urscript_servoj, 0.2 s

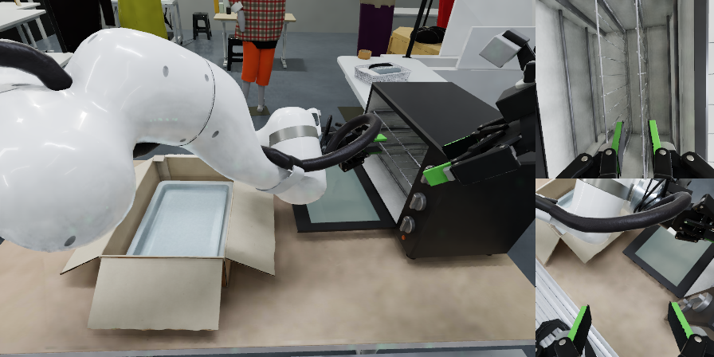R joints 28 -78 -7 -164 9 125 -22, 282 -251 324, 46 48 -74, 72 -69 0, 87. L joints -50 37 3 -84 -131 144 53, 551 -284 200, 29 -95 -10, 1 -10 100, 30. Camera -67 24 568, 79 -5 -61, -4 -100 3
servoj([0.4856, -1.3590, -0.1204, -2.8582, 0.1590, 2.1769, -0.3907]) # right
rq_move(1) # right
servoj([-0.8705, 0.6449, 0.0482, -1.4746, -2.2939, 2.5135, 0.9183]) # left
rq_move(167) # left

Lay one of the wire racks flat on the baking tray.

servoj([-0.8708, 0.6780, 0.0457, -1.4279, -2.3155, 2.5028, 0.9301]) # left
